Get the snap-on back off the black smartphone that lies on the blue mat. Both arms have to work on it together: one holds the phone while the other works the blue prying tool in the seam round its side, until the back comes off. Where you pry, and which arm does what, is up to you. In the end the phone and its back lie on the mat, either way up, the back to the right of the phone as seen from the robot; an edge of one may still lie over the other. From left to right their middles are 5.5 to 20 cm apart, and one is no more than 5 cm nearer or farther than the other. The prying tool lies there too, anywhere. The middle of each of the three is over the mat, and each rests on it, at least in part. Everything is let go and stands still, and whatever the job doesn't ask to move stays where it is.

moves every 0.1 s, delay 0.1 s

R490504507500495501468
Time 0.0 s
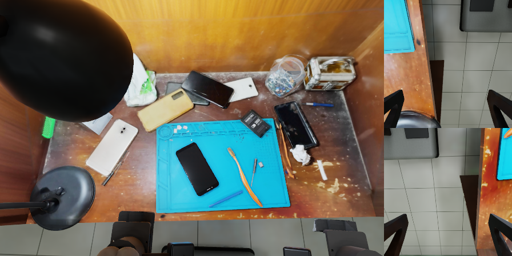C569 R567627230501600498505502600090e619540177 L474627233500600500498500400089e419540181

R480509516500490502468
R471512520500488503482
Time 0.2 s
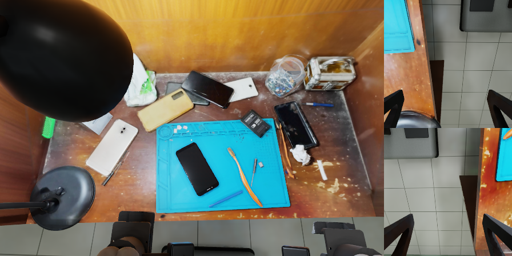C569 R565628232500600498501502600067e619541179 L474627233500600500498500400089e419540181

R469512520500489502500
R470512520500491502500e484512528
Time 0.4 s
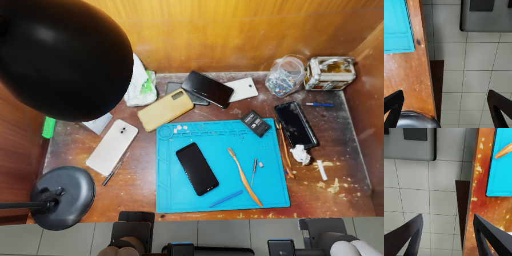C569 R560631236499600498494502600056e617544184 L474627233500600500498500400089e419540181

R469512520500491502500e482511526
R468510521501491503500
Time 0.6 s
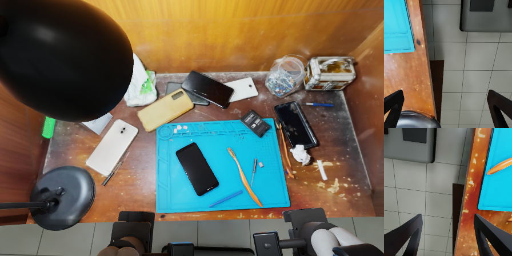C569 R554634240499600497488503599057e614547189 L474627233500600500498500400089e419540181

R468509522501490503500
R470511522501491502500
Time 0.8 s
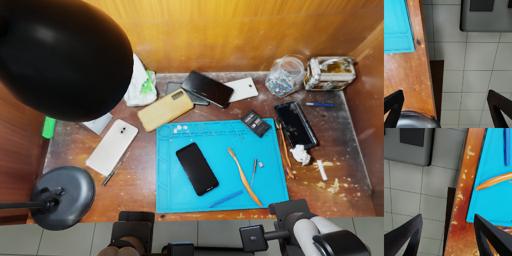C569 R548635244497600497481502598057e610550194 L474627233500600500498500400089e419540181

R470513521500491502500
R469514518499491503500
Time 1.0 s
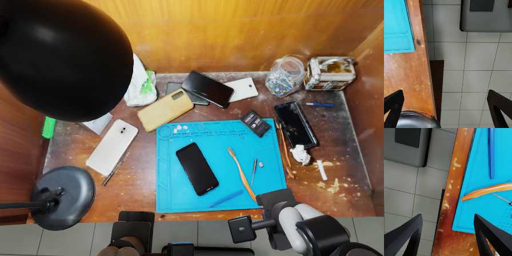C569 R543638249497600498475501597057e607553198 L474627233500600500498500400089e419540181

R472515518500492503500
R476516515500493502500
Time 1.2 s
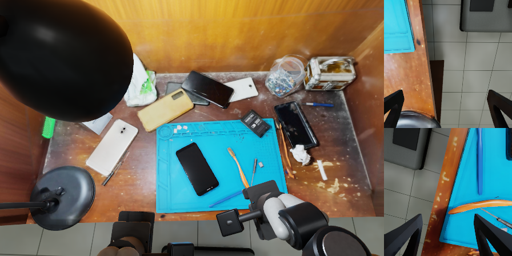C569 R537640253495600497470501595057e603556202 L474627233500600500498500400089e419540181

R480515511500493501500
R483511509500494502500
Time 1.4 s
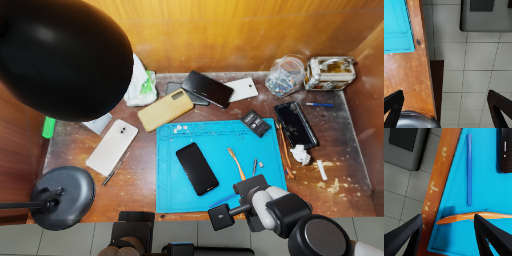C569 R533643256495600497465501594057e600559205 L474627233500600500498500400089e419540181

R487508508500496502500
R491508507
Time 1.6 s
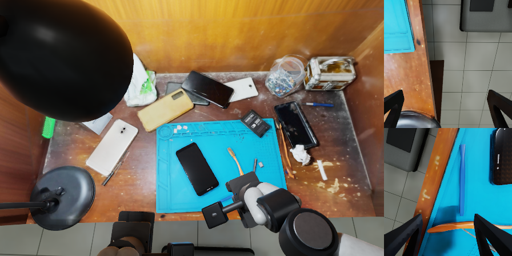C569 R530645257494600497462500592057e597561206 L474627233500600500498500400089e419540181

R493508505
R493507504
